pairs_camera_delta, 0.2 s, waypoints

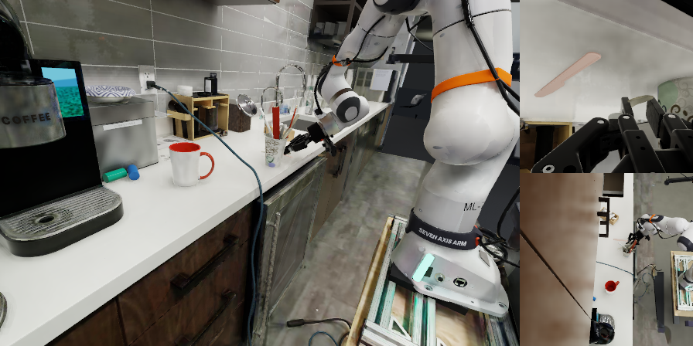R 105 -92 1025, -84 49 23, -4 37 -93, 20. Camera 554, 9 -91 -40

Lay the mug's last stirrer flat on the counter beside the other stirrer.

position x=-7 y=+4 z=+18 rotation rx=+2.0 ry=-1.1 rz=+1.8 grip=-20
